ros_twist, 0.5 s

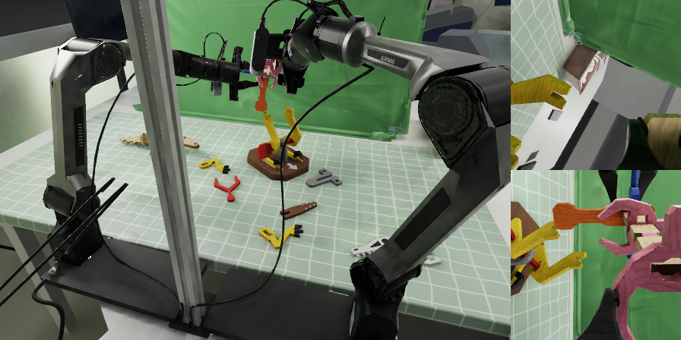R 331 -59 342, 82 36 -44, 47 3 88, 65. L 494 54 253, 60 -75 -28, 47 4 88, 24. Camera -390 -207 531, 81 25 -54, 29 -96 0

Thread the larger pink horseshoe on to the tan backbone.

right_twist: {linear: {x: 0.004, y: 0.000, z: -0.002}, angular: {x: 0.03, y: 0.01, z: 0.03}}
right_gripper: {position: 0.024}
left_twist: {linear: {x: 0.001, y: 0.002, z: 0.000}, angular: {x: 0.00, y: 0.00, z: 0.00}}
left_gripper: {position: 0.000}
